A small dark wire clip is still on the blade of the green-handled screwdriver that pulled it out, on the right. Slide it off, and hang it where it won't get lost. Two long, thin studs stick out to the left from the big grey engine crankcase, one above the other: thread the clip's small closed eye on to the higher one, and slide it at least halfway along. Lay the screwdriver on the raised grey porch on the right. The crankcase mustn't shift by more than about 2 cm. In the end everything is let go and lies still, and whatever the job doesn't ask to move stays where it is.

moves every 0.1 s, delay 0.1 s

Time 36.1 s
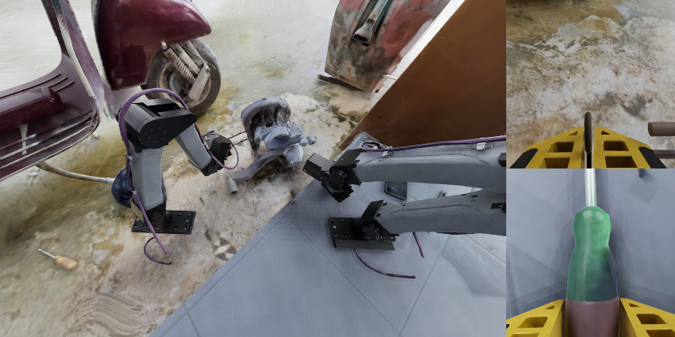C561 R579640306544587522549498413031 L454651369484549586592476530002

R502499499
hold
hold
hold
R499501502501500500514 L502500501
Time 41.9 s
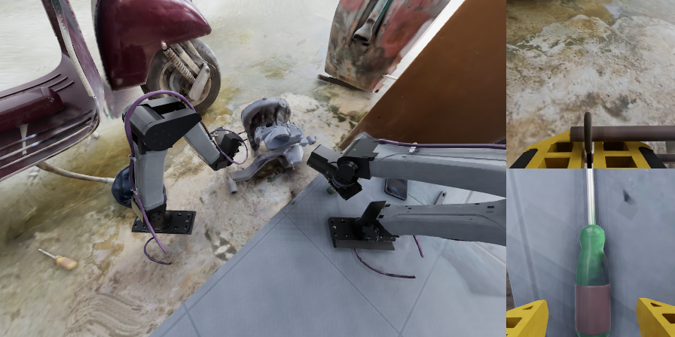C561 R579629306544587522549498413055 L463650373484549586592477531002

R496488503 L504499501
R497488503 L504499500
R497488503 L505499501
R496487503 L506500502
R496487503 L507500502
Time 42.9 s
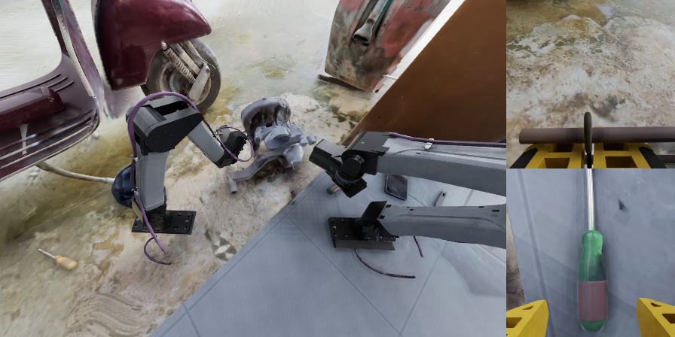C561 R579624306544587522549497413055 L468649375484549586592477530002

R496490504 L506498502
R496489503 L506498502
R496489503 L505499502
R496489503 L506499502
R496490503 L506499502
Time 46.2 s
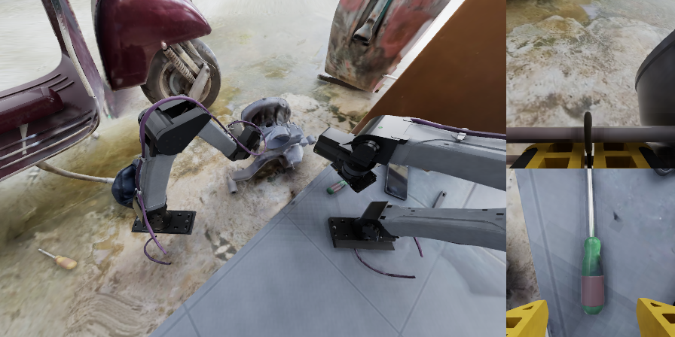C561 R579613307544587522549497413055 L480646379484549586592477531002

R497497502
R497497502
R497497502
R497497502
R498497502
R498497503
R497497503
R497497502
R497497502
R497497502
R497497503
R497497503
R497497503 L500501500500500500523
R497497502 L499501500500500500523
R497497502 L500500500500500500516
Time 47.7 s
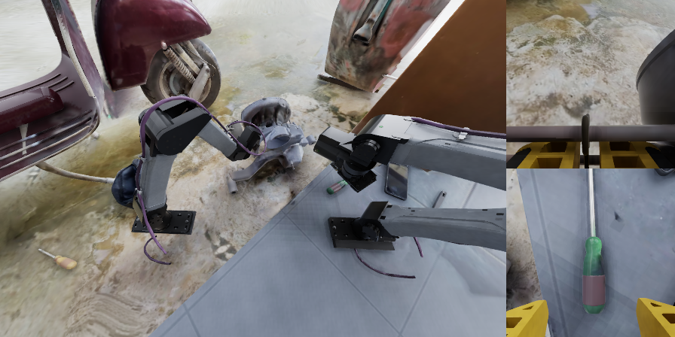C561 R579613307544587522549498413055 L479647378483549585592478531016

R498498502 L503496502
R498498502 L503494502
R498498502 L503494502
R498498502 L504490494
R498498501 L506486486
R498498501 L506481478
R498498501 L505475473503500498500
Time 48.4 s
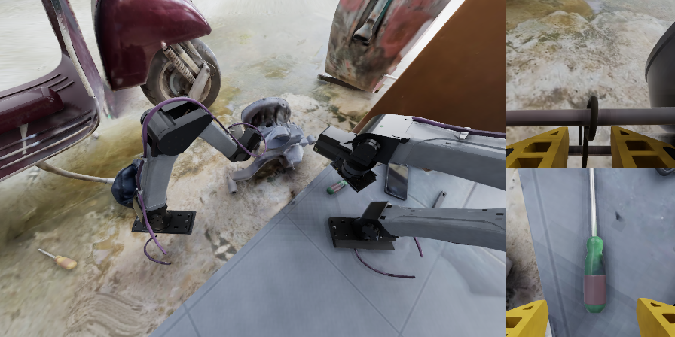C561 R579613307544587522549498413055 L480649376482551584593480531024

R498498502 L501464470504499497500
R499498502 L497456469505497496500
R499499501 L492453466505497496500
L489455464505497497500
L488467474504497498500
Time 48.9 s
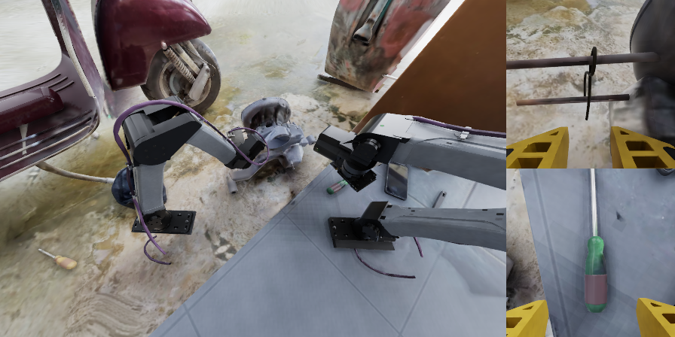C561 R579612307544587522549498413055 L482641363485551584593480529024

L490477487504496498500
L490485496504496499500
L491487499503497499500
L493486499504498499500
L494486499504498499500
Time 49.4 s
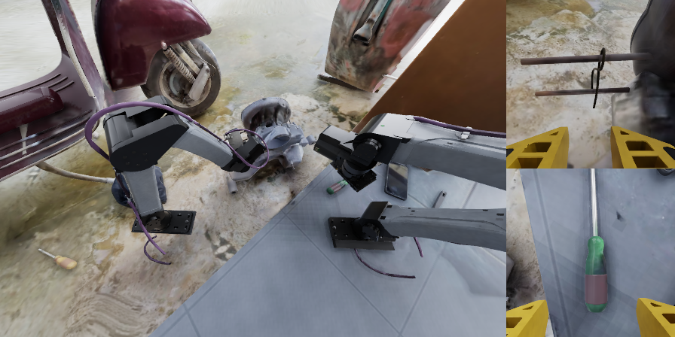C561 R579612307543587523549499413055 L481638358484551584593479530024

L494486500504498498500
L495485500504498498500
L495485500503498498500
L495486500503498498500
L495485500504498498500
L496485500504499498500
L496485501504499498500
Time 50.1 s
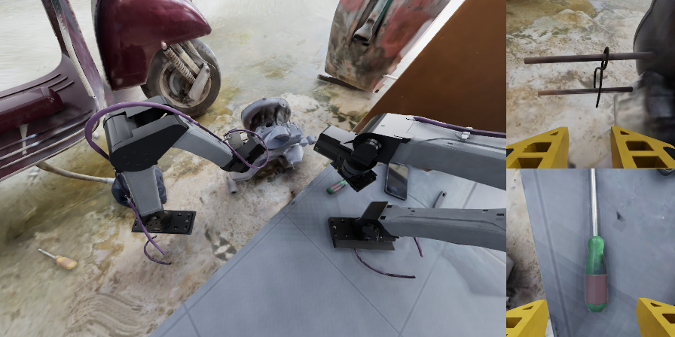C561 R578612307543587523549499413055 L480638358483551584593480531024

L496485501504499498500
L496484501504499498500
L496484501504499498500
L496484501504499498500
L496484501504499498500
L496484501504499498500
L498485501504499498500
L500488502503499498500
L500493502
L500497501
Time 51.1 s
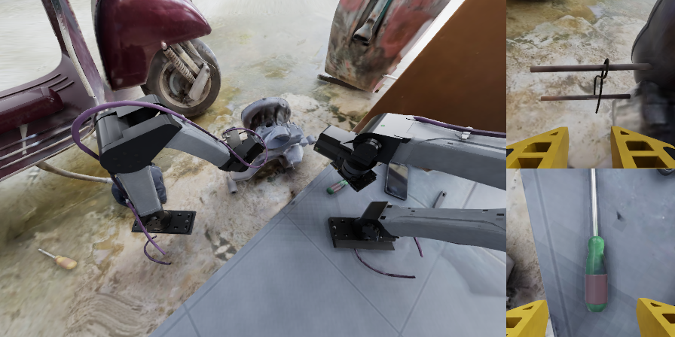C561 R578612307543587523549499413055 L479635357483549585592478531024

L500497501
L500497501
L500497501
L500497501
L500497501
L500498501
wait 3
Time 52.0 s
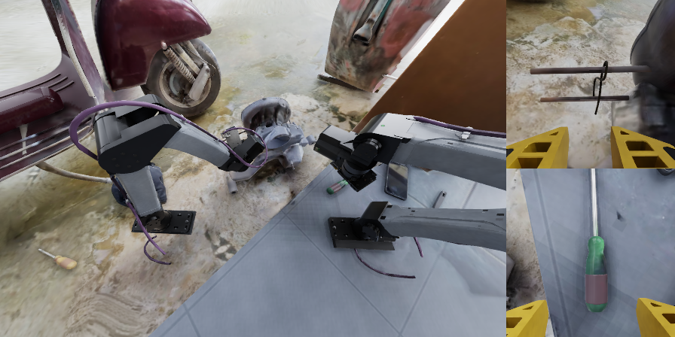C561 R578612307543587523549499413055 L479634358483549585592477531024

hold
hold
hold
hold
hold
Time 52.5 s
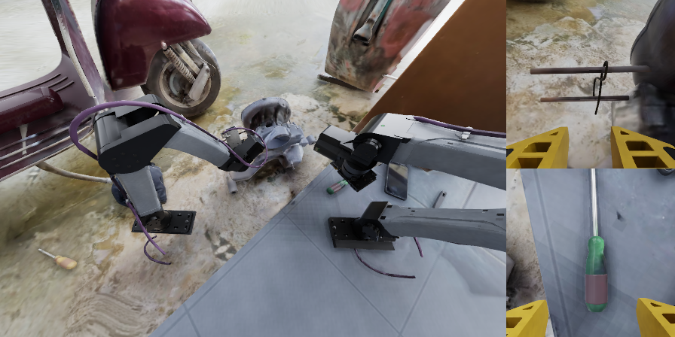C561 R578612307543587523549499413055 L479634358483549585592477531024

done
